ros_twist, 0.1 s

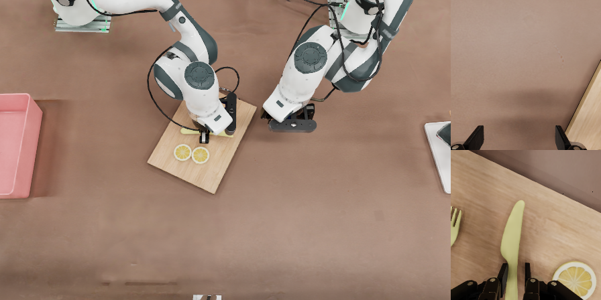R 477 -33 28, -1 1 -100, 100 -1 -1, 25. L 464 207 101, -1 0 -100, -1 -100 0, 88. Camera 896 21 1057, -33 1 -94, -2 100 2

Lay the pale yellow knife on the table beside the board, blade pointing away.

right_twist: {linear: {x: -0.001, y: 0.001, z: 0.007}, angular: {x: 0.00, y: 0.00, z: 0.00}}
right_gripper: {position: 0.000}
left_twist: {linear: {x: 0.000, y: 0.000, z: 0.000}, angular: {x: 0.00, y: 0.00, z: 0.00}}
left_gripper: {position: 0.088}
